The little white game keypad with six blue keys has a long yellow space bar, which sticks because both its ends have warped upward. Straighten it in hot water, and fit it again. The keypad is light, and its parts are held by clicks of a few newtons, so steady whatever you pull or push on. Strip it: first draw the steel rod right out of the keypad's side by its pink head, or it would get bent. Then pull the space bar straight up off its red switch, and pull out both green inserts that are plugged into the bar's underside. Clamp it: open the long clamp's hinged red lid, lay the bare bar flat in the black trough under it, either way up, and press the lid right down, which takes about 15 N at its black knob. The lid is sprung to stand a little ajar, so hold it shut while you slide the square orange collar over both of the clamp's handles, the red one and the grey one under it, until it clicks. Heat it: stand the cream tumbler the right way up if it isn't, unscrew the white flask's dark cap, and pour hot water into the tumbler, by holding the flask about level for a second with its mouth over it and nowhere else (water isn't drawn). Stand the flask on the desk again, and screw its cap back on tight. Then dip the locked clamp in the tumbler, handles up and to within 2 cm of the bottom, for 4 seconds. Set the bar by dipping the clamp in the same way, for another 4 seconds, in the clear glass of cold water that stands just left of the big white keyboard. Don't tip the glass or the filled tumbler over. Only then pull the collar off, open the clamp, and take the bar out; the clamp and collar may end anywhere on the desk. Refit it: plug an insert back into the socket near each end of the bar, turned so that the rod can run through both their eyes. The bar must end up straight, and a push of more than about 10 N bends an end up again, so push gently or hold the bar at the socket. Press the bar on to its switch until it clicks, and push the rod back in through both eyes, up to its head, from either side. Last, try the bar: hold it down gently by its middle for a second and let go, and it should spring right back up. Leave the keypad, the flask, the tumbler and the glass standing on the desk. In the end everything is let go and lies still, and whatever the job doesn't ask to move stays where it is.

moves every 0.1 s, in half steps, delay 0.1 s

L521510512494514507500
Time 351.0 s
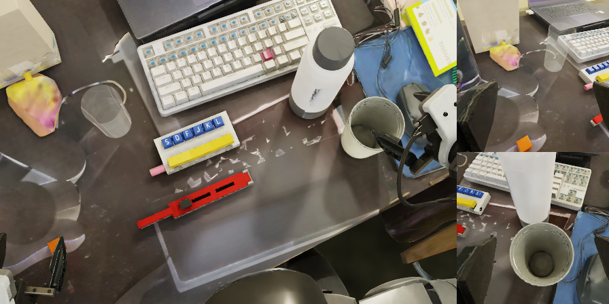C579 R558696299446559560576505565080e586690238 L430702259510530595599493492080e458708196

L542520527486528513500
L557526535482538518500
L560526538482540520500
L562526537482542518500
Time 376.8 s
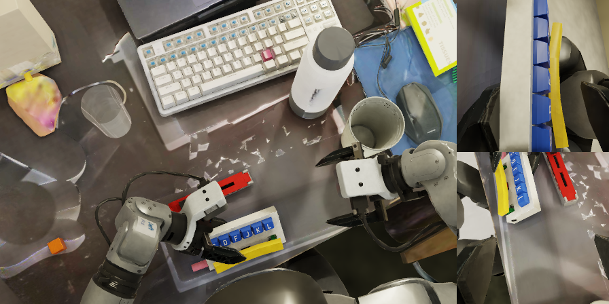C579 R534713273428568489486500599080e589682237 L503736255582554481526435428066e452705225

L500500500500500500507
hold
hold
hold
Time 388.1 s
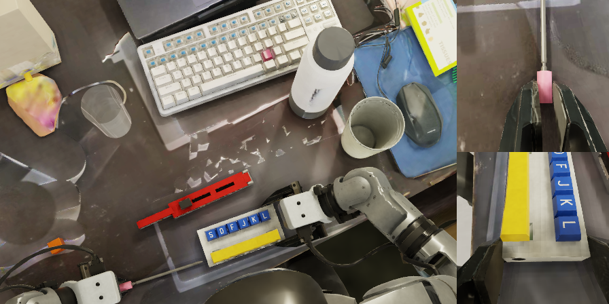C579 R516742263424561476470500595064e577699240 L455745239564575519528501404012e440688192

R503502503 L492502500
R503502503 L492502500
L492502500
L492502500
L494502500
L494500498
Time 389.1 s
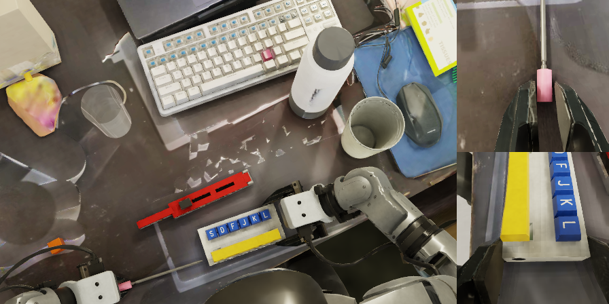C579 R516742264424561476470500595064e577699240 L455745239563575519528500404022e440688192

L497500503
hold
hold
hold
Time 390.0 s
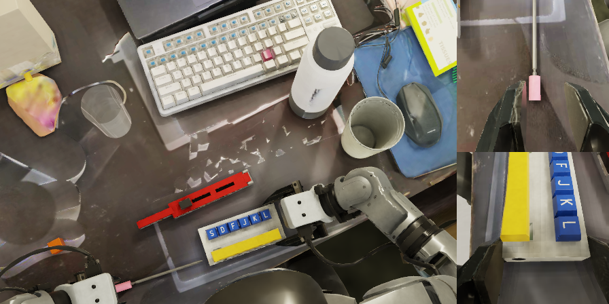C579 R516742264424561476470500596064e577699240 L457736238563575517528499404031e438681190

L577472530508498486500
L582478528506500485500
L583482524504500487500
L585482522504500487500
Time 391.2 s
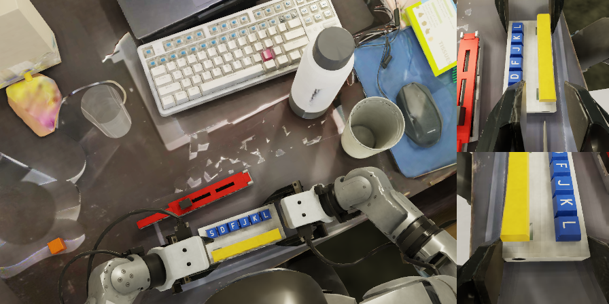C579 R516742264424561476470500596064e577699240 L494729252575561524530501405031e441695200

L543506504
L537504502
L530502503
L527500501
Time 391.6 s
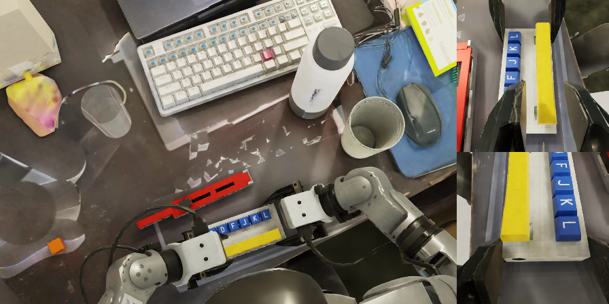C579 R516743264424561476470500596064e577699240 L500731254575562523530500405031e443699203

L525500501
L524498503
L524496503
L522496502
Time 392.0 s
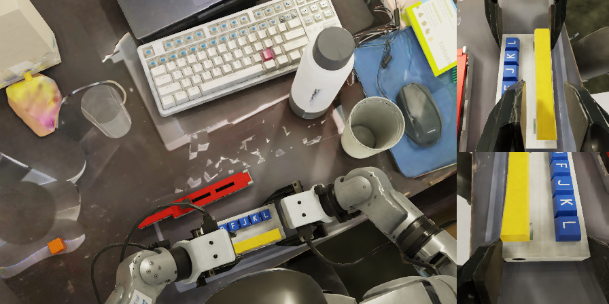C579 R516743264424561476470500596064e577699240 L503732254575562523530500405031e444701205

L516496501
L511494499
L509492498
L508492500
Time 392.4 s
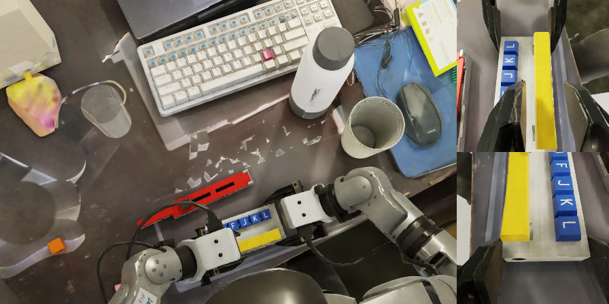C579 R516743264424561476470500596064e577699240 L504732255575562523530500404031e445702207

L508492500
L508492500
L509492498
L509492498
L508492500
L509492498
L509492498
L509492498
L509492498
L509492498
L506494500
L504494499
L504496501
hold
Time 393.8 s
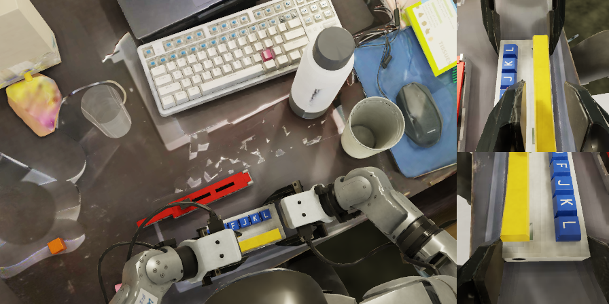C579 R516743264424561476470500596064e577699240 L505732254575562523529500404031e445702207

hold
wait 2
L504508501
L506518502
L505522504500498500500
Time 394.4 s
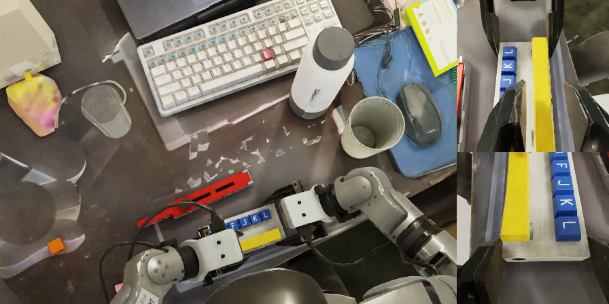C579 R516743264424561476470500596064e577699240 L505732255576561523529501404031e446702207

L505520504
L504518501
L504518499
L504518499
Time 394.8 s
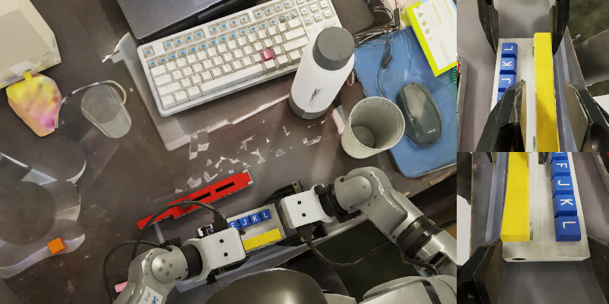C579 R516743264424561476470500596064e577699240 L506735255575561524529501404031e447703207

L506518500500498500500
L504512499
L502506499
hold
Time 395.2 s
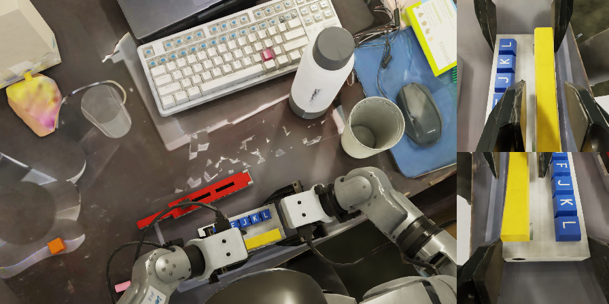C579 R516743264424561476470500596064e577699240 L507738255575562524530501405031e448704207

L501502498499500498477
L501502498499500498477
L501500498499500498487
L500500500500500500491
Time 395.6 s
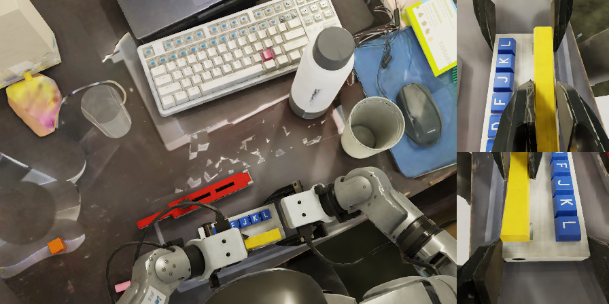C579 R516743264424561476471500596064e577699240 L507738255575561524530501405018e448704206

L500500500500500500491
L500500500500498500491
hold
hold
hold
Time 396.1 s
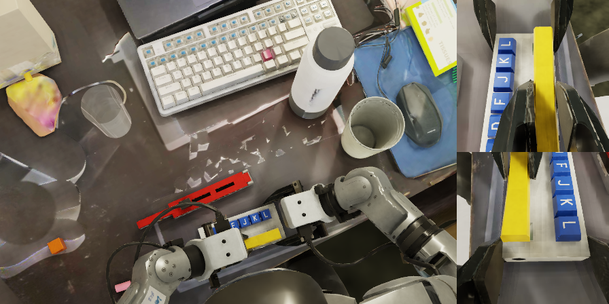C579 R516743264424561476471500596064e577699240 L507738255575561525530501405018e448704206

hold
L501486498
R500504500 L501474498
L500464500
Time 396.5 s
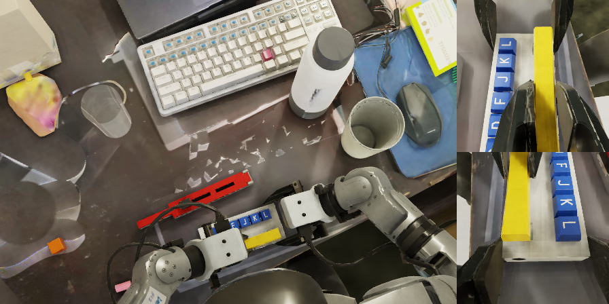C579 R516743264424561476471500596064e577699240 L507737255575562525531501405018e448704206

L498460499
L489446503501502496490
L481430509503502490490
L478424512503500488490
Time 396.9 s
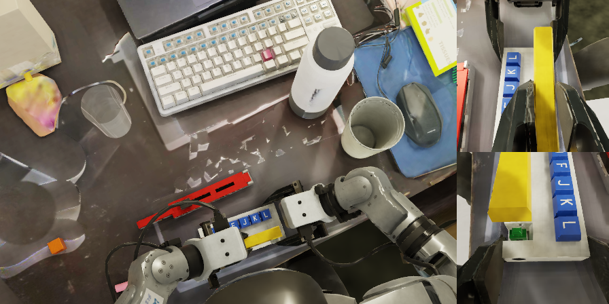C579 R516743264424561476470500595064e577699240 L506729256576560526531502405018e447703207

R500502500500502500516 L482434513507500475490
R500502500500502500516 L486446513510502465490
R508470502499500504512 L489460516513502462490
R514440508 L491464518514500467490
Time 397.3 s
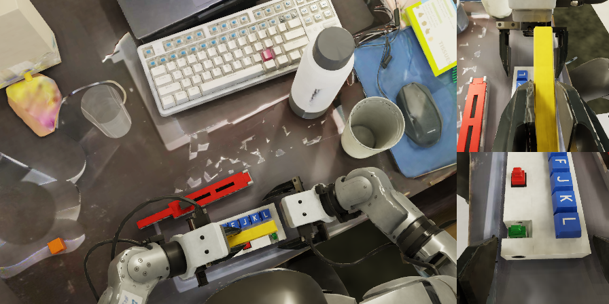C579 R517743264424561477472501596078e578698239 L504719257584547527531500405018e446702205

R518416511497500510500 L494468515513500468490
R504408509496500520500 L492470512513500468490
R494404507492500529500 L492470512514500467490
R490412505493500531500 L491472510511500468490
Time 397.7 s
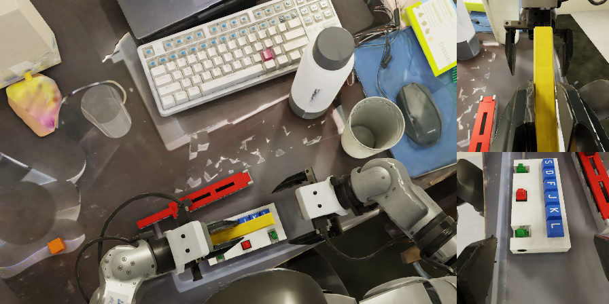C579 R520731266421557476472501596079e582694239 L503715260591528530531500405018e449704201

R493412504493500533500 L491472510511502468490
R493408504493500533500 L491472510511502468490
R493414504493500531500 L493474509511500470490
R493414504493500531500 L491472508511500470490
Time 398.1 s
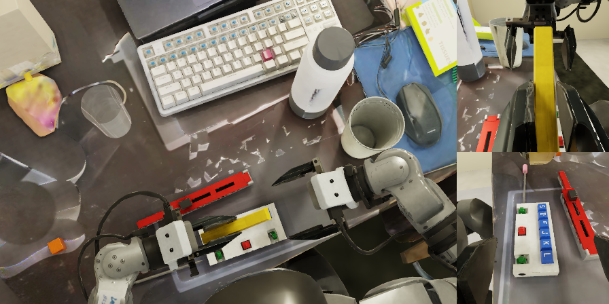C579 R519717267412541474473502596079e583693239 L502710261595509531531500405018e452706201

R493412502491500533500 L491470508511500468490
R493416502491498531500 L491474508509500469490
R482428503495498524460e505486518 L491476508510500472490
R474442505497498516460e504486524 L491478508509500476490
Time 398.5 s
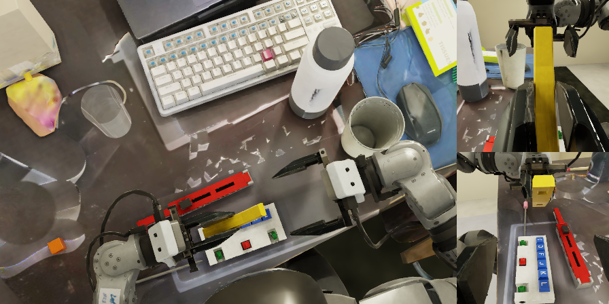C579 R518704268407524473473502596072e583692240 L501707263595491531531500405018e456709202

R472452504499498512462 L492480506508500479490
R473462500497498512481 L493484504507502483490
R479470502497500510493 L495486503506502487490
R483474501498500508500 L495488503505500489490
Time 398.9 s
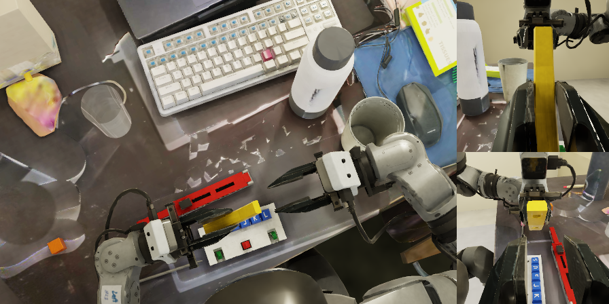C579 R513697269405518473473501596029e583691243 L501704263593479530531500405018e459710203

R488478499498498506500 L495490503505500491490
R492484498 L494486505506500485490
R495490496 L494482505506500481490
R497494497 L494478507507500477490
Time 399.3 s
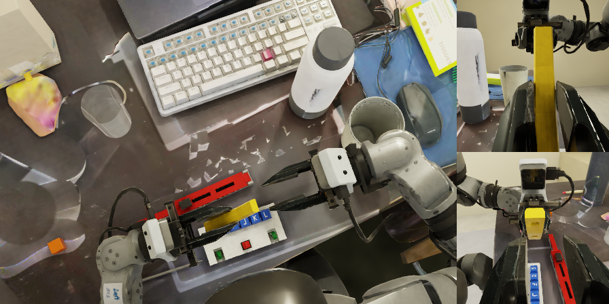C579 R511695269405516473473502596028e583691245 L500703264592473530531500405018e460711204

R499494498 L492478506509500476490
R499494498 L494484505507500483490
R498492499 L496492501505500491490e490496505
R498492499 L496494499e484494504
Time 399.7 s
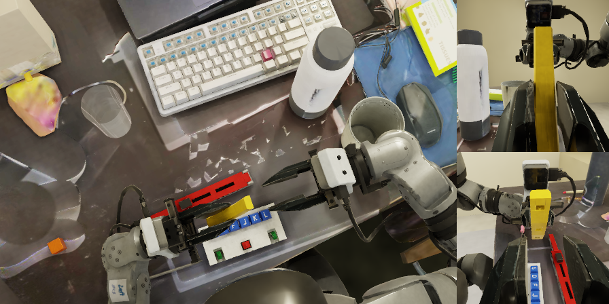C579 R511695269405516472472502596028e583691245 L500700265588462529531500405018e463712205

R499494498 L498496499
R499494498 L500494500
R499494498
R499494498
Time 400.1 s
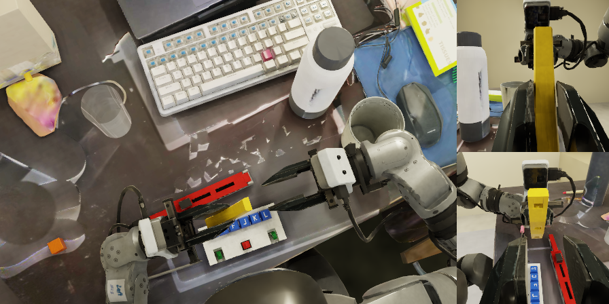C579 R511695269405516472472502596028e583691245 L499700265588461528531501405018e461712206

R499494498
R499494498
R499494498
R500496500
hold
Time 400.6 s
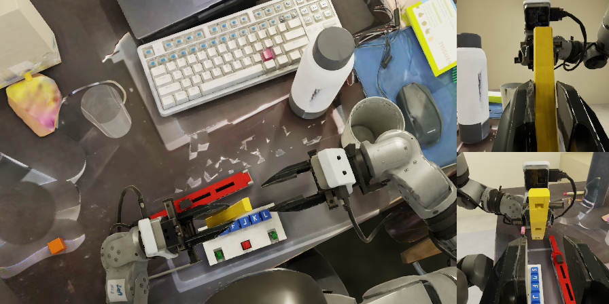C579 R511694269405515472472502596028e583691245 L499700265588461528530501405018e460711206

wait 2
R509526492505500489500 L484506497494500513490
R516554482509500477500 L467512493490498526490
R518562480509500476500 L465512492490498526490
R517566478510498474500 L461510491490496526490
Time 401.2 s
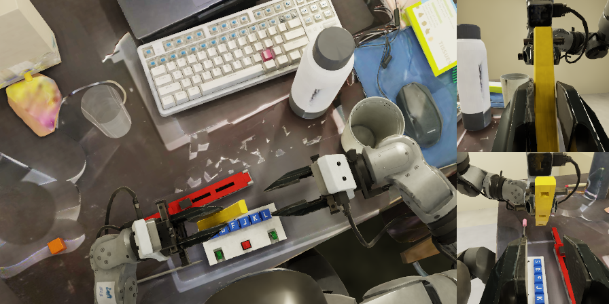C579 R513699267406521472472502596028e584690243 L496701263591470528530501405018e456709204

R519572476511498470500 L457512492490496528490
R519566476510498472500 L459510492490496526490
R519566478510498474494 L460508495491494524490
R517572478510498474494 L456510494490494528490
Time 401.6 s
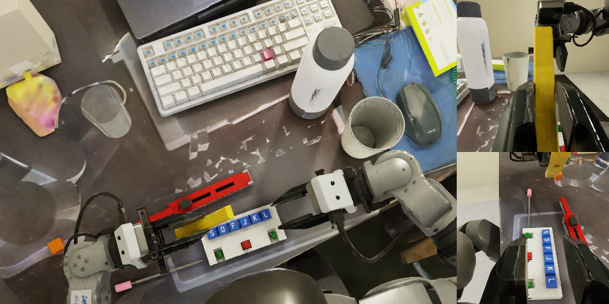C579 R516710264411537473472502596027e586689240 L490703262594487530530500405018e450704201

R517572478509498476500 L456510494490494526490
R513572483507498481500 L452510492489494530490
R510572488505498489500 L445514490488494536490e461448483
R507578491502498492500 L437516488487494544490e459438484
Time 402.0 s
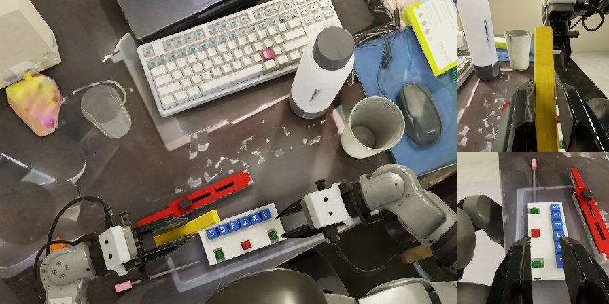C579 R518721261416548474471501596023e585690237 L483706259595506532532499405018e444698199

R504578493 L434514489488494542490
R504554495 L434512491488492542490
R504530493 L430516490487492544490
R504510493 L422520488489492547490
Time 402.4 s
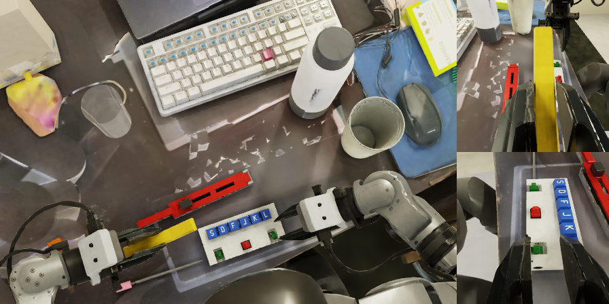C579 R518731261417550475471501596023e583694236 L473709257589532532534498406018e438688196

R500506494 L415522486489494547490
R500504494 L408526486491494537490
R500504494 L406526486494494529490
R500504494 L411526485496494522490e493480502
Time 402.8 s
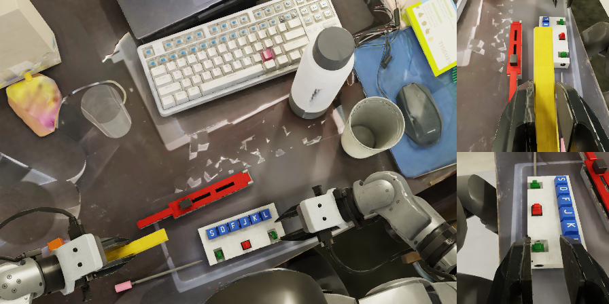C579 R519732260417550475471501596023e583694236 L461714253579554529536499407018e436682195

R500504494 L432518489499496518490e493476502
R500504494 L445516488499496510490
R499502496 L455514491
L453514491
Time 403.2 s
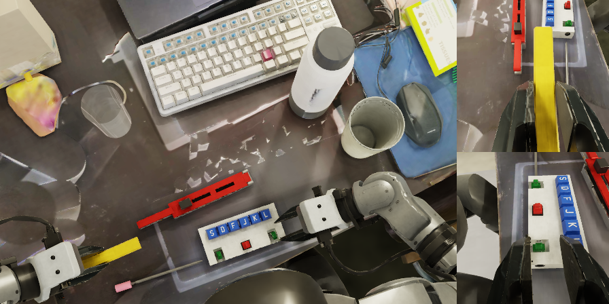C579 R519732260418551474471501596023e583694236 L451718251574560529536500407018e435680196

L457514490e495494511
L463512489e493488510
L469506493
L473504499
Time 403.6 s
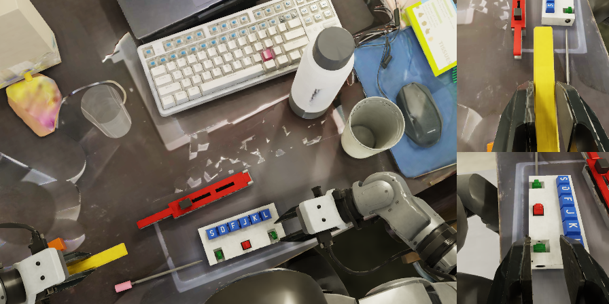C579 R519732260418551474470500596023e583694236 L446720249574560529536500407018e435680197

L474504497
L474506497e495490509
L474506495e495488511
L478502496
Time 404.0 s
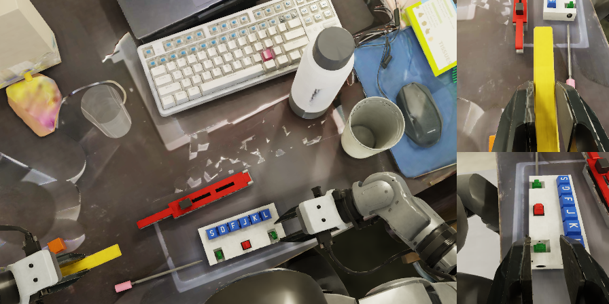C579 R519732260418551474470501596023e583694236 L444722248575560528536500407018e434680199

L484500499
L487496502
L487496502
L489496503
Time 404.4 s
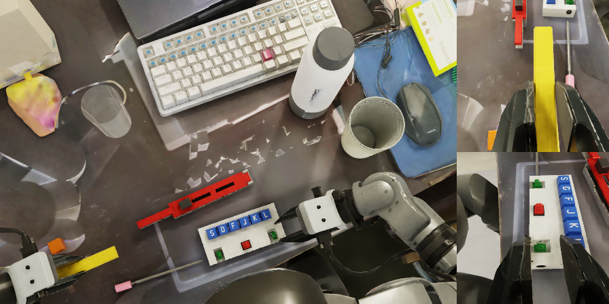C579 R519732260418551474470501596023e583694236 L443722248575560529536500407018e434680200

L489494503
L489494503
L489494503
L487496502
L487496502
L489496503
L491496502
L493496502
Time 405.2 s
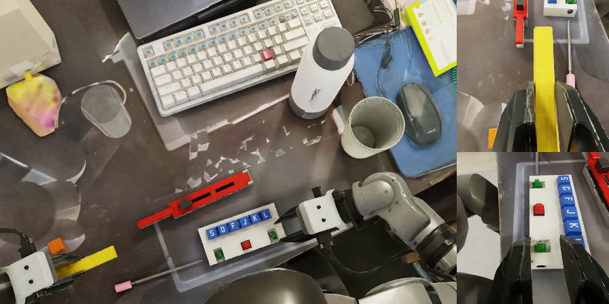C579 R519732260418551474470501596023e583694236 L442722248574560529537499407018e434680200

L493496502
L491496502
L491494502
L491494504
L491494504
L491494504
L491494504
L491494504
L491494504
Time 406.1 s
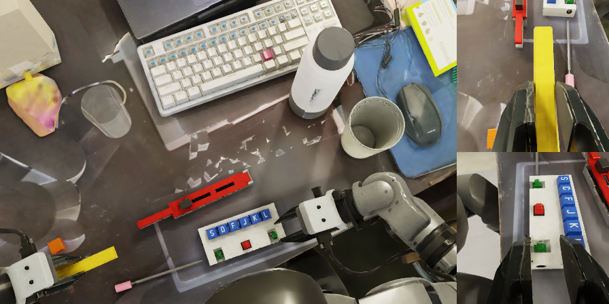C579 R519732260418551474470501596023e583694236 L442722248574560529537499407018e434680200

L493496502
L496498501
hold
hold
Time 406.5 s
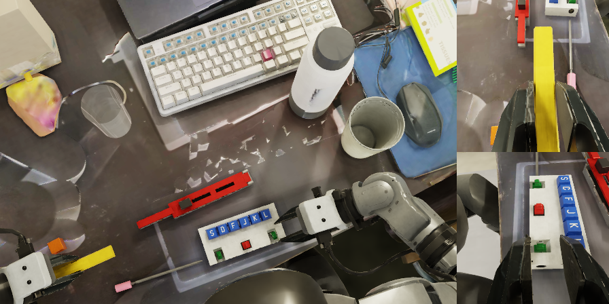C579 R519732260418551474470501596023e582694236 L442722248574561530537500407018e434679200

hold
R497512497
R493522496
R491528495
R494518500
R496516501
